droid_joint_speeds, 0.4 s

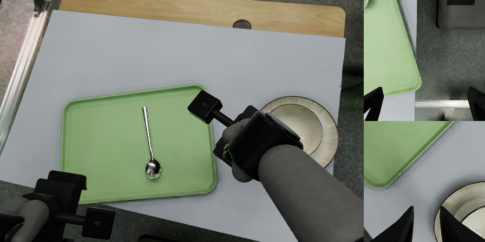R joints -86 20 -106 -70 76 33 -22, 471 -99 125, 11 19 -98, 87 -50 0, 27. L joints -54 73 -75 -142 -7 58 -58, 296 178 160, -2 0 -100, -100 0 2, 89. Camera 349 -105 717, 25 19 -95, 16 -98 -15

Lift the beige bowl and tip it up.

[-0.20, 0.13, -0.42, -0.15, -0.66, -0.39, -0.16, 0.66, 0.00, 0.00, 0.00, 0.00, 0.00, 0.00, 0.00, 0.01]
